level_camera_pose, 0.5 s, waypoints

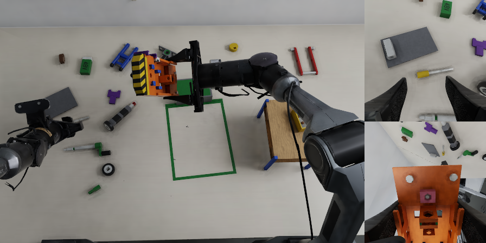R -32 635 392, -95 30 7, 7 44 -90, 80. L -342 785 340, -7 78 62, 98 -6 18, 60. Camera 850, 0 91 41, 100 0 0
R492659348405530507507544410080 L414696335493578562598494518060

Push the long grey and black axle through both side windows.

R492659348405530507507544410039 L431699336531565569589504456060
